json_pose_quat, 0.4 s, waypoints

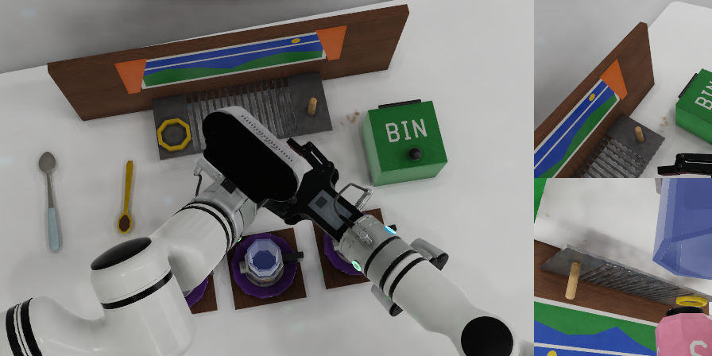R 422 -6 138, 79 50 -36, -58 80 -15, 59. L 410 1 184, 48 -41 -77, -77 -62 -15, 32. Camera 174 51 929, 29 -5 -96, -16 -99 0
{"right": {"position": [0.422, -0.006, 0.138], "rotation": [0.554, -0.294, 0.770, 0.116], "gripper": 0.059}, "left": {"position": [0.410, 0.001, 0.184], "rotation": [0.076, 0.838, -0.429, 0.328], "gripper": 0.032}}

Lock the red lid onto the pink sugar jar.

{"right": {"position": [0.415, -0.008, 0.141], "rotation": [0.553, -0.295, 0.770, 0.118], "gripper": 0.062}, "left": {"position": [0.412, 0.002, 0.184], "rotation": [0.073, 0.837, -0.430, 0.330], "gripper": 0.000}}
